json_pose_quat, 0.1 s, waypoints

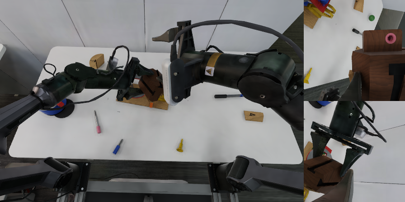R 248 -24 469, 56 67 -48, 55 13 82, 91. L 288 20 308, 29 -80 -52, 39 -40 83, 79. Camera -12 3 765, 44 -2 -90, 0 -100 2
{"right": {"position": [0.248, -0.024, 0.469], "rotation": [0.087, 0.428, 0.747, 0.501], "gripper": 0.091}, "left": {"position": [0.288, 0.020, 0.308], "rotation": [0.487, 0.837, 0.248, 0.028], "gripper": 0.079}}

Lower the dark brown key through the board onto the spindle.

{"right": {"position": [0.238, -0.027, 0.442], "rotation": [0.143, 0.355, 0.806, 0.452], "gripper": 0.092}, "left": {"position": [0.289, 0.020, 0.308], "rotation": [0.487, 0.836, 0.251, 0.030], "gripper": 0.037}}
